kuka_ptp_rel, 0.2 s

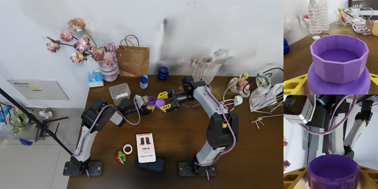R joints 9 99 79 -69 -76 83, 283 -100 245, -15 96 -24, -97 -19 -14, 49. L joints -36 128 52 71 30 3, 370 -62 92, 40 -91 -7, -92 -40 -1, 58. Camera -141 16 977, 54 -2 -84, 0 -100 3

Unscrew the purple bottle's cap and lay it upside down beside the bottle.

R: PTP_REL {A1 -0.01, A2 -0.22, A3 -0.34, A4 0.54, A5 -0.03, A6 -14.62}
R: GRIP(5.0)
L: PTP_REL {A1 -2.19, A2 3.23, A3 5.50, A4 -1.97, A5 -6.87, A6 -0.62}
L: GRIP(17.1)
